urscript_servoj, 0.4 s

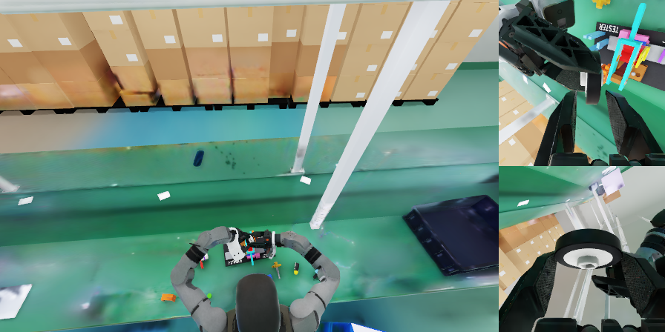R joints -63 -59 49 0 -86 -28 -36, 304 3 245, 15 97 -18, -86 22 47, 58. L joints -92 60 -57 4 -6 -32 -69, 300 24 264, 22 -56 -80, -13 79 -59, 27. Camera -47 25 1129, 66 -4 -75, -7 -100 -1
servoj([-1.1067, -1.0350, 0.8476, 0.0068, -1.5091, -0.4942, -0.6303]) # right
rq_move(76) # right
servoj([-1.6069, 1.0421, -0.9998, 0.0740, -0.1029, -0.5508, -1.2104]) # left
rq_move(172) # left

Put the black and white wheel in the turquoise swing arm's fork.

servoj([-1.1067, -1.0356, 0.8476, 0.0067, -1.5094, -0.4955, -0.6299]) # right
rq_move(203) # right
servoj([-1.5983, 1.0347, -1.0026, 0.0711, -0.0897, -0.5448, -1.1942]) # left
rq_move(255) # left
